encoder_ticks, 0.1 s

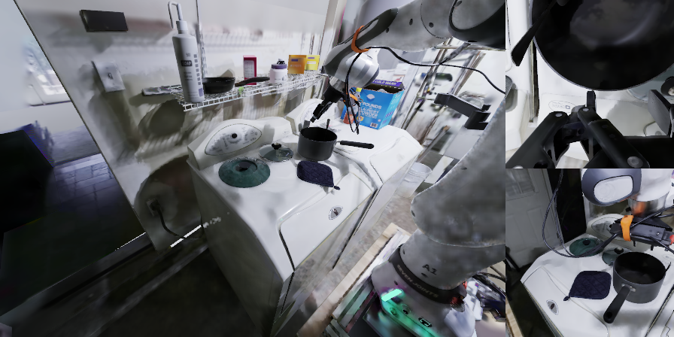R joints -28 8 -3 -114 25 137 -59, 592 -291 187, 40 10 -91, -22 98 1, 55. Camera 79 477 499, 65 -49 -58, -59 -81 1
1728,2144,2018,756,2333,3612,1378,55

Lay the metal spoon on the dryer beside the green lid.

1687,2132,2013,741,2413,3613,1259,47
